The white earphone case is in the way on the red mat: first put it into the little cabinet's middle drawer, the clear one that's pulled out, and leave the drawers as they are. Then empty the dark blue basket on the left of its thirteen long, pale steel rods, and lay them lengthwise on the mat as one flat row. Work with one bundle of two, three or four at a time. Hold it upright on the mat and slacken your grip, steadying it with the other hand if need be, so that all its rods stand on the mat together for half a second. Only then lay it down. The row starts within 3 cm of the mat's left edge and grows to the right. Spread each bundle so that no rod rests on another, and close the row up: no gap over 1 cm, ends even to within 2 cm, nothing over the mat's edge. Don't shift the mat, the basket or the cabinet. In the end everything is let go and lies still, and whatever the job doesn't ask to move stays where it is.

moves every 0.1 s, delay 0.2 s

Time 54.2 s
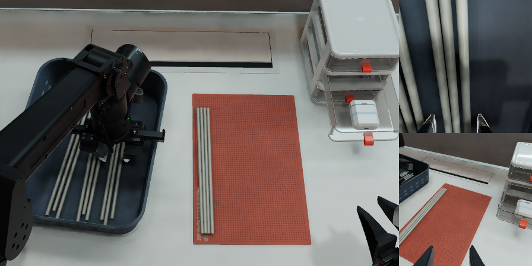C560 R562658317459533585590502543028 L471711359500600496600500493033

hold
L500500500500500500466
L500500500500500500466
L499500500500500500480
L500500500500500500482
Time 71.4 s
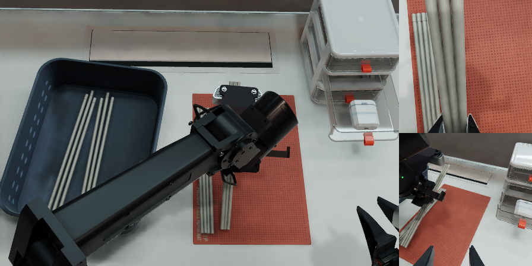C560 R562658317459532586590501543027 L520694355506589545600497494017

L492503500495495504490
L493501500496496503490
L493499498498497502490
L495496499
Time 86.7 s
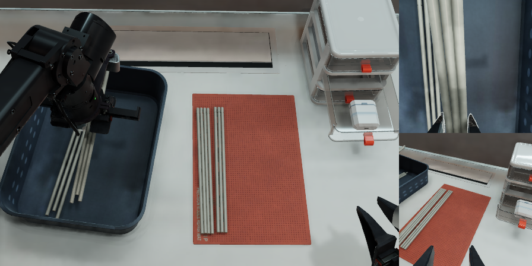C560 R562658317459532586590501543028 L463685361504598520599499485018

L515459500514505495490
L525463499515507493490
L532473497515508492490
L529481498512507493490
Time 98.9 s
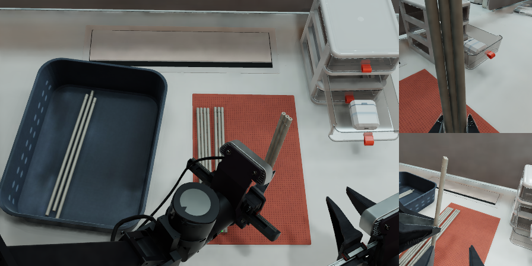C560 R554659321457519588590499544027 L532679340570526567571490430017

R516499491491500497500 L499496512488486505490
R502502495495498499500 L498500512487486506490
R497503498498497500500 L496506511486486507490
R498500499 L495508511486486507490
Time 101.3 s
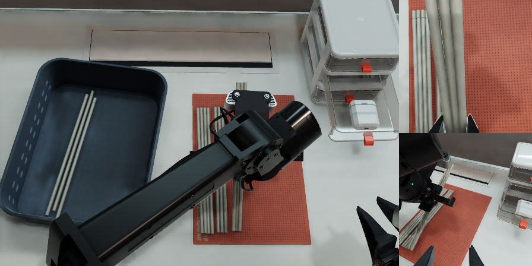C560 R562658317458532585590501544027 L524694353499588548600501500017

L498496500
L498496500
L499494501
L499494501
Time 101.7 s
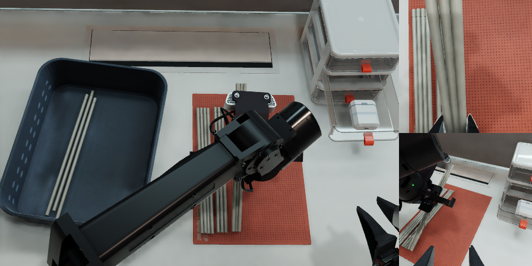C560 R562658317458532585590501544027 L523694353499588548600502500017

L500495501
L500497501
hold
hold
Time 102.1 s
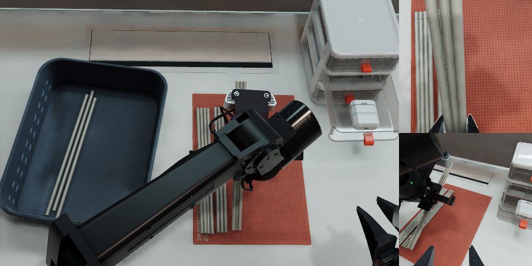C560 R562658317458532585590501544027 L523693353499587549600501500017

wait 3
L501502500
L502503500
L502509500
L501515500
L502519504
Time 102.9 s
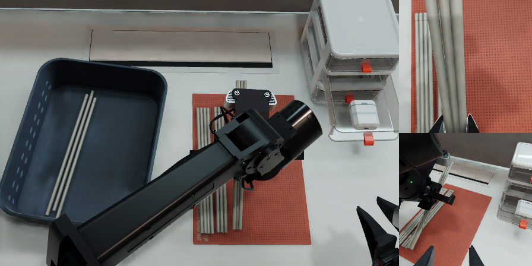C560 R562658317458532585590501544027 L524693353499587549600501500017

L503516508
L503521509
L504524509
L503520506
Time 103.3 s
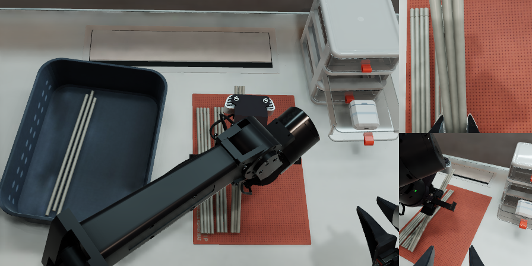C560 R562658317458532585590501544027 L523698354498587550600502500017

L504518504
L503516503
L503516503
L503515503
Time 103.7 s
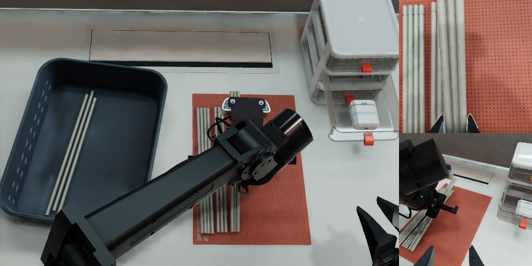C560 R562658317458532585590501544027 L523703356498587550600502501017

L503514502
L503515501
L503515501
L503513500
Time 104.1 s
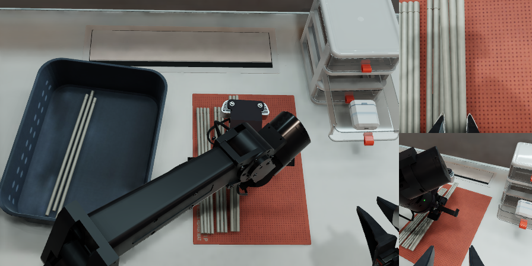C560 R562658317458532585590501544027 L523706357498587550600502501017

L503510500
L503508500
L503507499
L503507499
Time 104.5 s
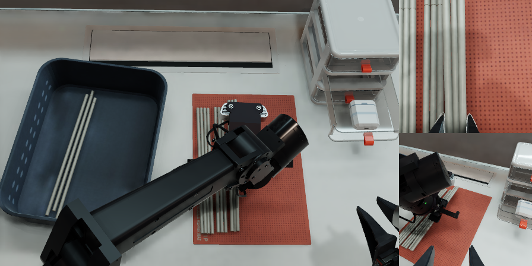C560 R562658317458532585590501544027 L523708357498587550600502501017

L503507499
L502506499
L502503499
L502502499
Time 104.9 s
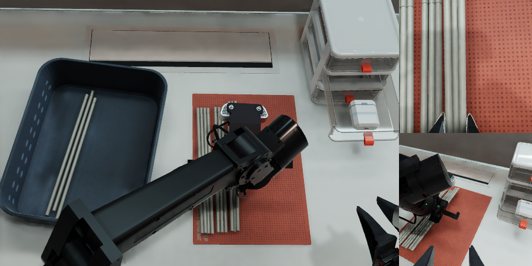C560 R562658317458532585590501544027 L523709357498587550600502501017

hold
hold
hold
hold
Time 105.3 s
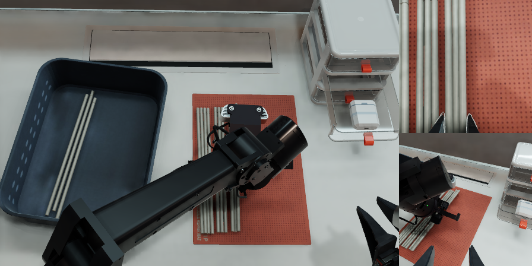C560 R562658317458532585590501544027 L524710357499587549600501500017

hold
L499499501
L498499501
L498499501
L498499500
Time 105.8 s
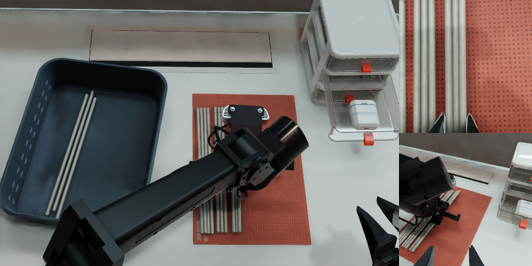C560 R562658317458532585590501544027 L524710357499587549600501500017

L497498500
L496495501
L496495501501499500490
L495496501
L497495502
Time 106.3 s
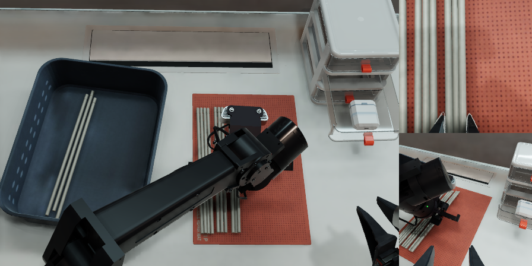C560 R562658317458532585590501544027 L523711357498588548600502500017

L498495502
L499495502
L499495502
L499495502
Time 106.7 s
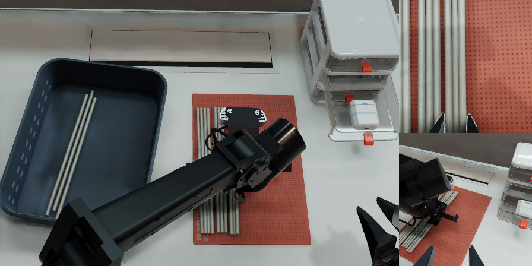C560 R562658317458532585590501544027 L523711356498588548600502500016

L499495502
L500496502
L500497501
L500498501
hold
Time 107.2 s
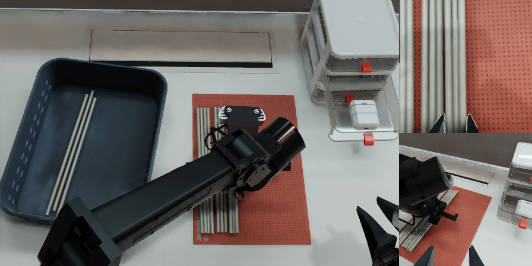C560 R562658317458532585590501544027 L522710356498587549600502501016

hold
hold
L501500500500499500514
hold
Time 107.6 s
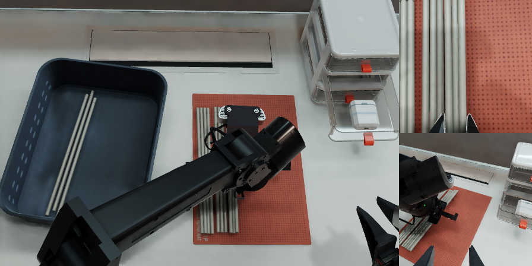C560 R562658317458532585590501544027 L522710357498587549600501501016

hold
L498507497498500501492
L499507497498500501491
L500505497498500501494
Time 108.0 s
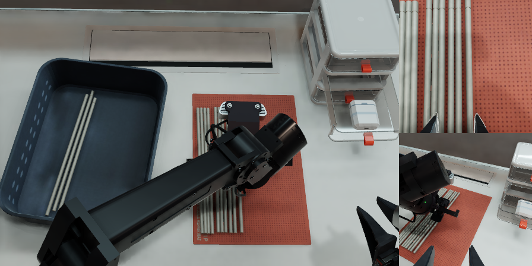C560 R562658317458532585590501544027 L523708358499586551600501502027

L500503498
L500503498
L501502499
hold
